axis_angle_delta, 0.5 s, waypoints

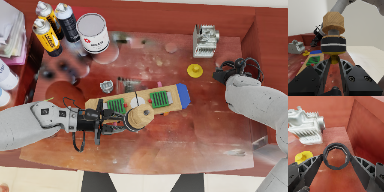R 603 -317 58, 70 -8 -71, -12 -99 -1, 70. L 341 51 147, 5 -98 -21, -100 -6 1, 22. Camera 103 -12 972, 38 2 -93, 6 -100 0

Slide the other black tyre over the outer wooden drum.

right position: -2.8 11.6 12.7; rotation: 0.38 -0.12 0.92 30.8; gripper: 2.8
left rotation: -0.27 -0.16 0.95 0.1; gripper: 0.0
